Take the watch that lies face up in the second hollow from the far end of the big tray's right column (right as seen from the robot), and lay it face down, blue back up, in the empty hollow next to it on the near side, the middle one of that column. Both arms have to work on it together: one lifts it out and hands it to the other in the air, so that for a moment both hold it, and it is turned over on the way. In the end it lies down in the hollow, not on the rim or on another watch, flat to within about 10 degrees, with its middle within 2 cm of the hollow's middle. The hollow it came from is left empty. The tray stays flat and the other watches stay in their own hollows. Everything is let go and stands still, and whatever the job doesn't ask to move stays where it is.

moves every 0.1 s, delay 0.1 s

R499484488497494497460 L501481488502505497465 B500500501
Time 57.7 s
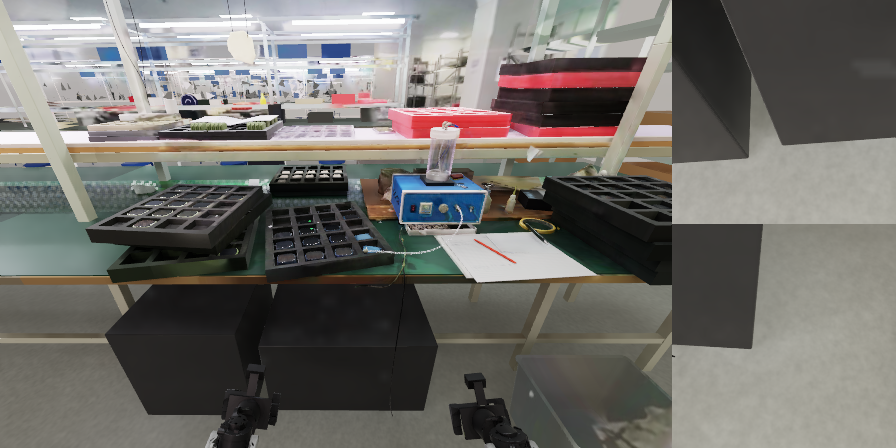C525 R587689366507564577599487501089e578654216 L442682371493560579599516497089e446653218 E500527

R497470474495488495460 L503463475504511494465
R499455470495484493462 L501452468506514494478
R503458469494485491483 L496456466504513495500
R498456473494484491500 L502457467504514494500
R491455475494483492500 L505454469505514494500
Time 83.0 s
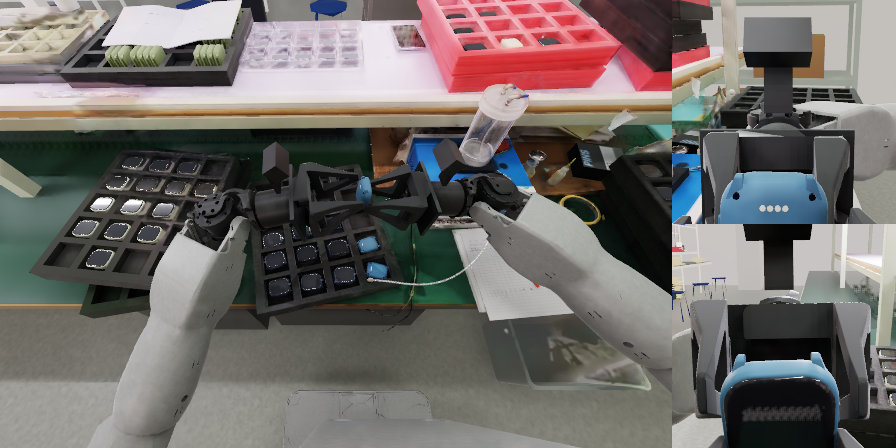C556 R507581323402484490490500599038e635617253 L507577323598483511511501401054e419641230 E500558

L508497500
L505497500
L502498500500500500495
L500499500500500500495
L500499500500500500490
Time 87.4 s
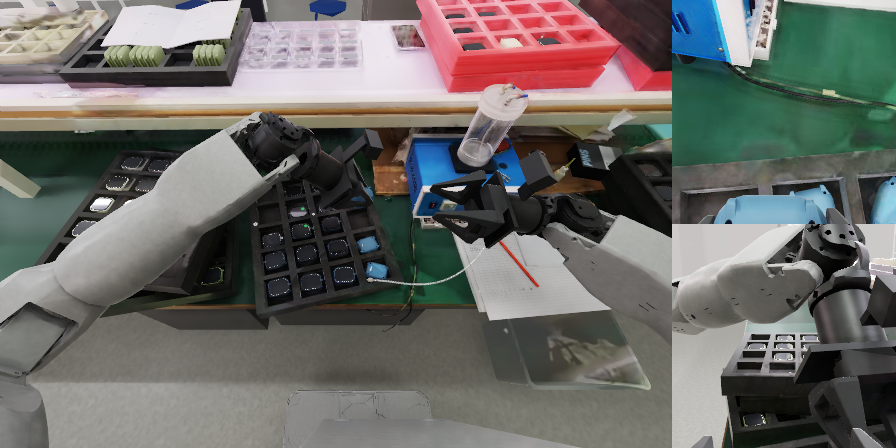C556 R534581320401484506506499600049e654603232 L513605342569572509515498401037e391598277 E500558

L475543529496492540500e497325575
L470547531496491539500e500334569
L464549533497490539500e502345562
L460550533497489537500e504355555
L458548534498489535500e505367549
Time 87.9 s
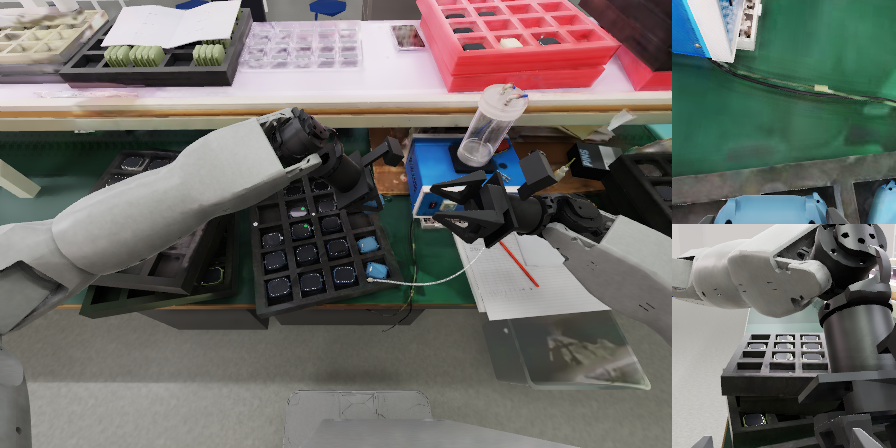C556 R534581320401484506506500600049e654603232 L519610341562578505512497401037e391584287 E500558

L455546534499489533500e506378543
L454543534500489531500e507390537
L455540533500489528500e507401532
L457535532501490526500e508414527
L460529529501491522500e507427522
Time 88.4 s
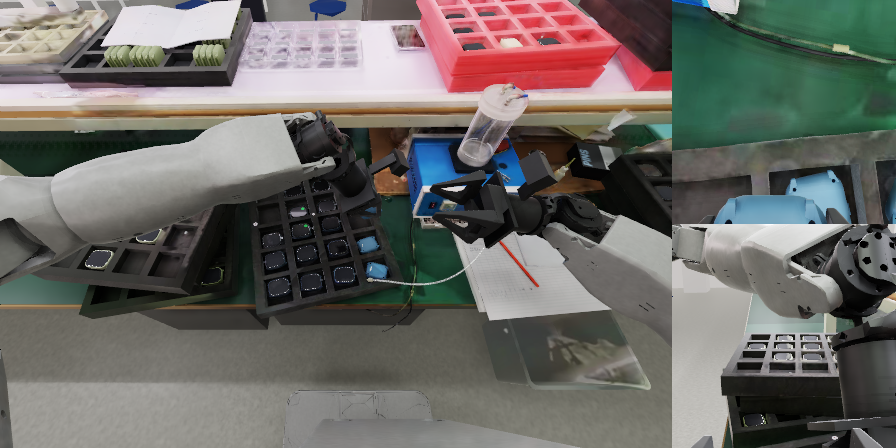C556 R534581320401484506506500600049e654603232 L517618343550587504515496401037e392568295 E500558

L465521526502492518500e506440516
L471512522502494513500e504453511
L479504518502496509500e503467507
L490496513502498504500e502482504
L499493506
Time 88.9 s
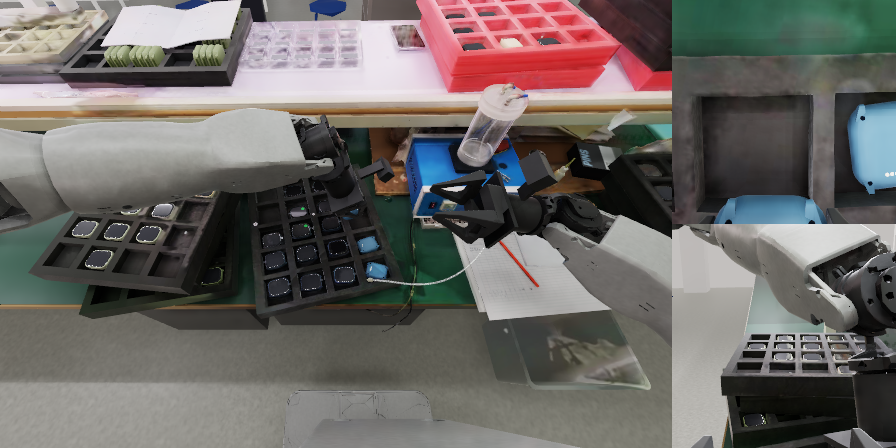C556 R534581320401484506506500600049e654603232 L508626349534594507522500402037e394553299 E500558

L502497501
hold
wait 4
L505505502
L510512503
L513518503
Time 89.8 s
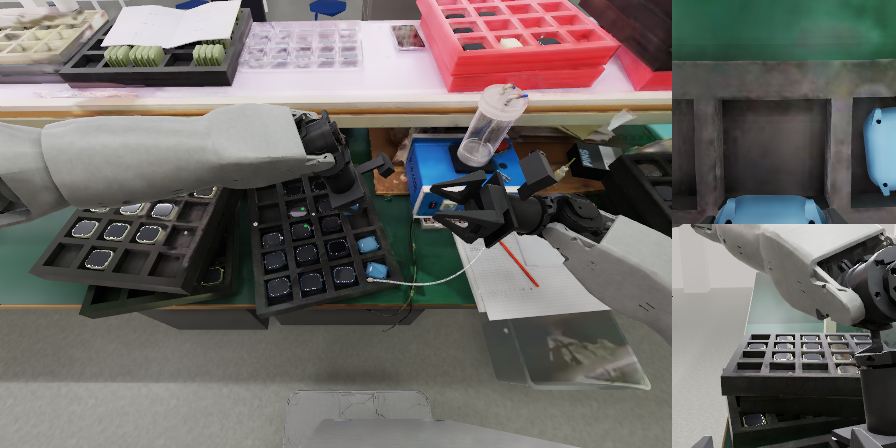C556 R534581320401484506506500600049e654603232 L508626351533594508522501402037e395553300 E500558

L514520501
L510521501e509522503
L507520501e506523500
L503516498
L500515497
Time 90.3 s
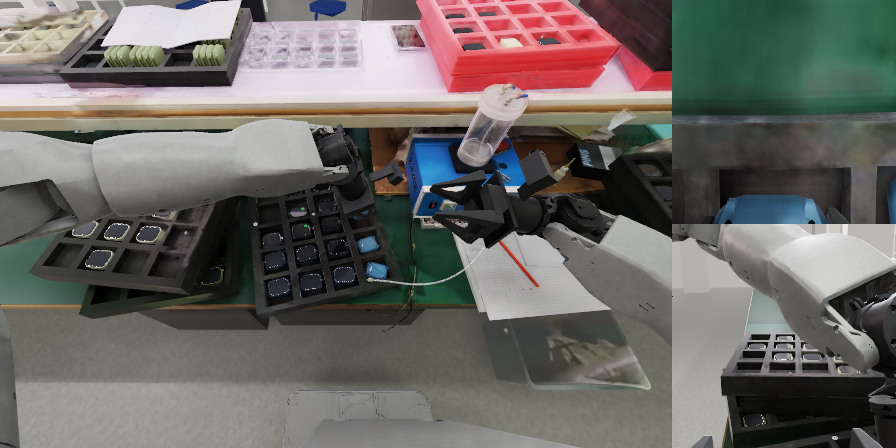C556 R534581320401484506506500600049e654603232 L514634352534594509521501402037e399560303 E500558

L499512499
L499509501
L500508500
L500508499e500511497
L500508500e500512497
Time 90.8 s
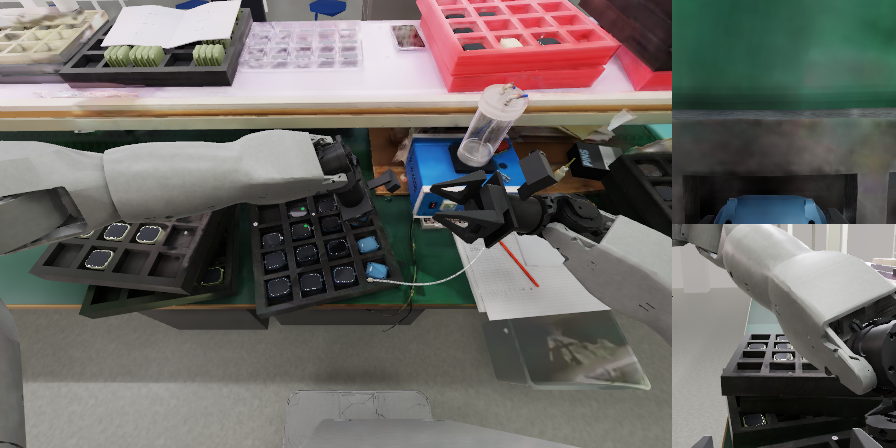C556 R534581320402484506506500600049e654603232 L514639352533594508522501402037e400563302 E500558

L499508499
L498508498
L499507499
L499505500
L499503499
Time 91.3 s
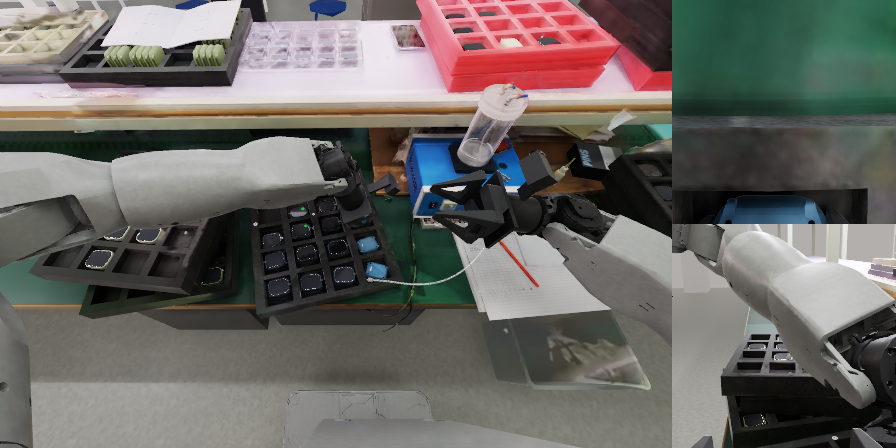C556 R534581320402484506506500600049e654603232 L514642352533594508522500403037e400566302 E500558

hold
hold
hold
L500500500500499500514
L499500500500499500507
hold
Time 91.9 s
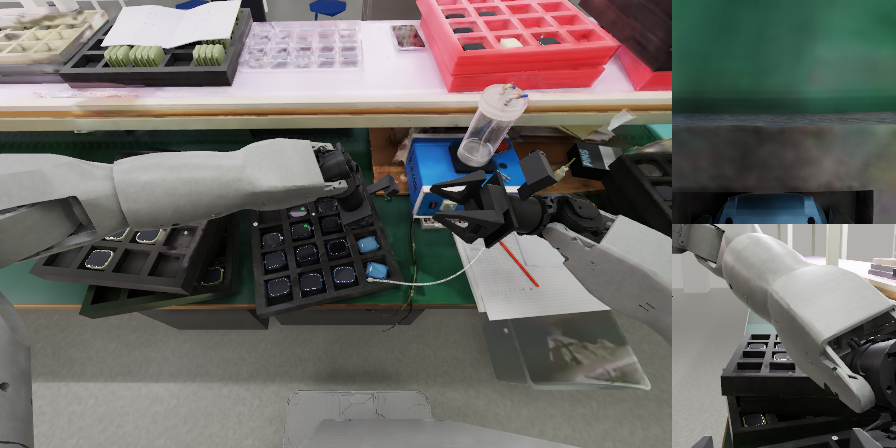C556 R534581320402484506506500600049e654603232 L514643352533594508522500403042e400567302 E500558

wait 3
L500495500
L500489500
L500480501
L501473500
L493458499501501498500
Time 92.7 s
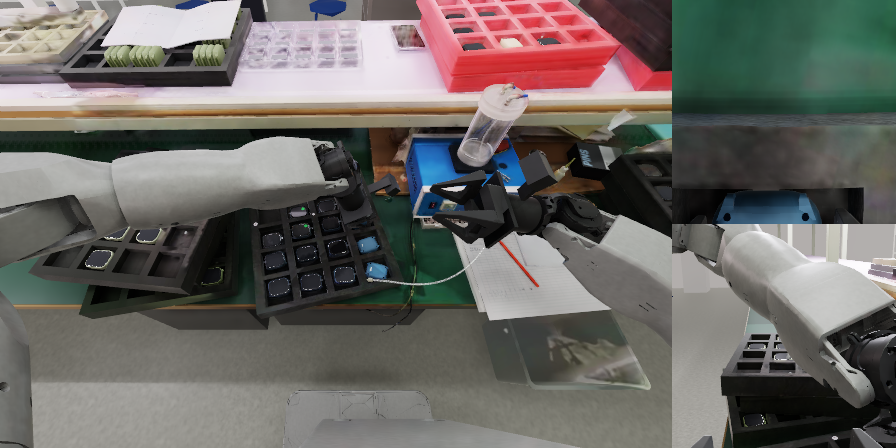C556 R534581320402484506506500600049e654603232 L515639351534594507523500403043e398564300 E500558

L482447499502500496500
L464450497502499495500
L453457496503499495500
L466476498502499498500
L485490500
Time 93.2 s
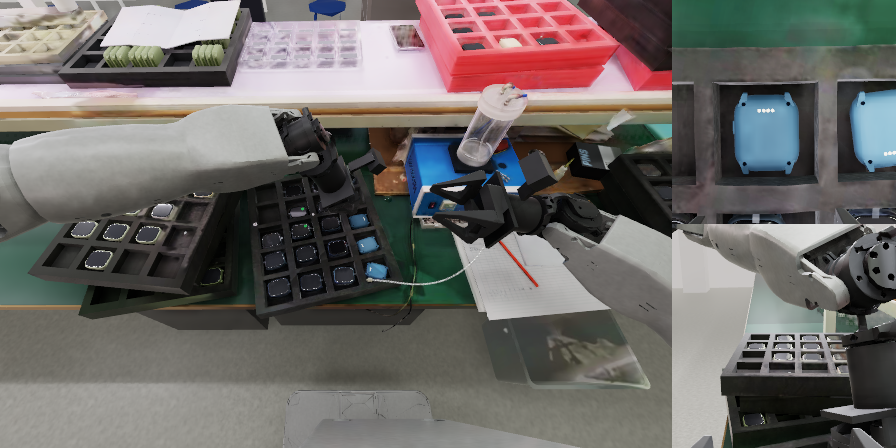C556 R534581320402484506506500600049e654603232 L502620348539592509522500402043e388555294 E500558

L500497501e500502499
L505498498e502503501
L502499498
L500499498
L500498500
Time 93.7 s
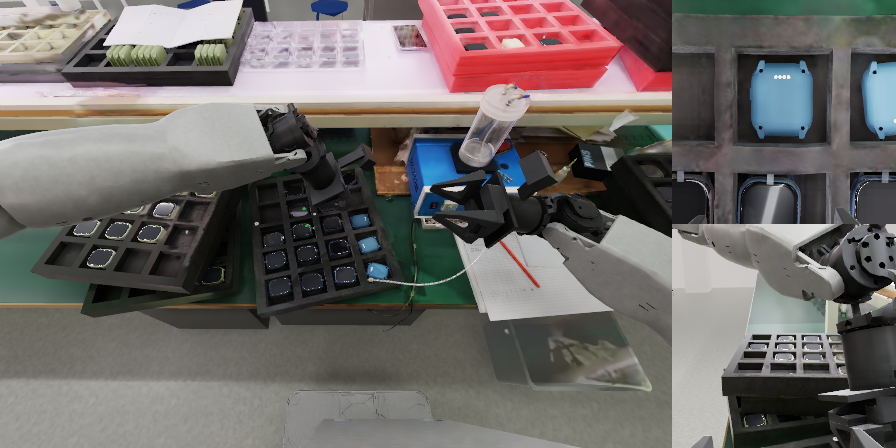C556 R534581320401484506506500600049e654603232 L500619349540591510523501403043e385554291 E500558

L500498500
L500498500
hold
hold
hold
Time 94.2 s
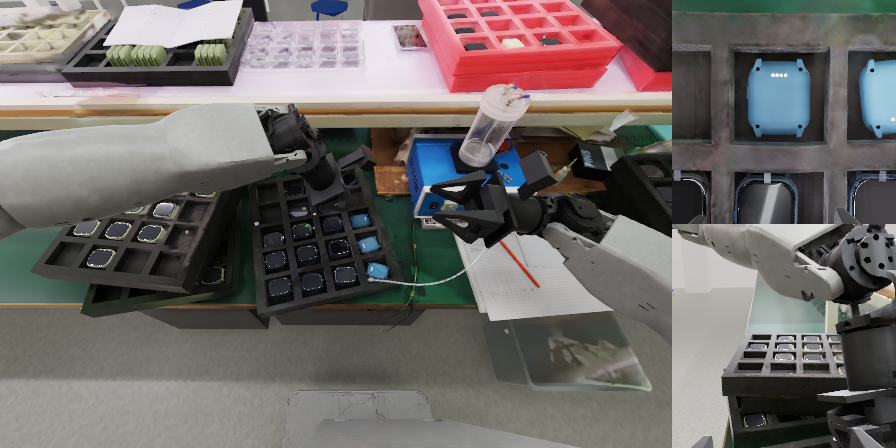C556 R534581320401484506506500600049e654603232 L500619349539591510523501403043e385554291 E500558

hold
hold
hold
hold
hold
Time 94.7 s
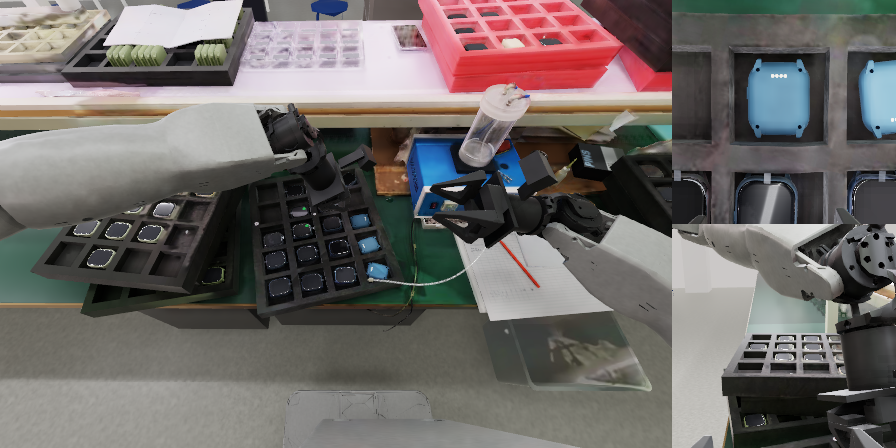C556 R534581320402484506506500600049e654603232 L500619349539591510523501403043e385554291 E500558

hold
hold
hold
hold
hold
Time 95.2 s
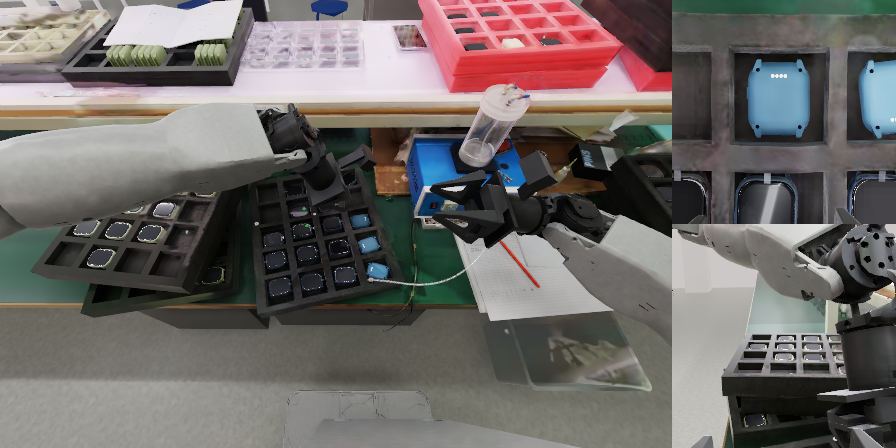C556 R534581320402484506506500600049e654603232 L500619349539591510523501403043e385554291 E500558

done
